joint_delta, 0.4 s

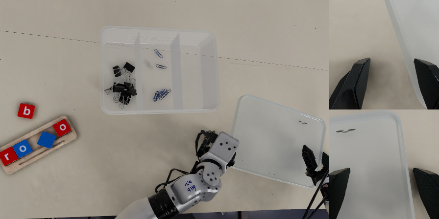R joints -3 -47 -35 11 44 44 19, 263 -398 16, 81 -12 -57, -27 -95 -18, 71. L joints -49 4 -43 7 -65 38 42, 297 -117 21, 61 -55 -57, -51 -82 26, 50. Camera 293 208 700, 11 -25 -96, 0 -97 25

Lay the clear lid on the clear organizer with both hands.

R493561509381523556401499 L499500497503503500499499
